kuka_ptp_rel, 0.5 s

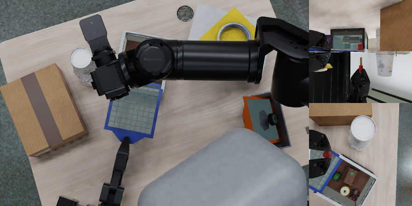R joints -58 -10 81 -82 -129 22 -80, 406 76 161, 18 2 -98, 5 -100 -1, 14. L joints 19 30 -44 -76 107 -10 -53, 260 93 86, 85 -53 0, 0 0 100, 3. Camera 157 50 1233, 15 -5 -99, -31 -95 0

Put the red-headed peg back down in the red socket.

R: GRIP(0.0)
L: PTP_REL {A1 -2.58, A2 -2.05, A3 -0.16, A4 0.48, A5 -0.02, A6 0.06, A7 3.00}
L: GRIP(0.0)
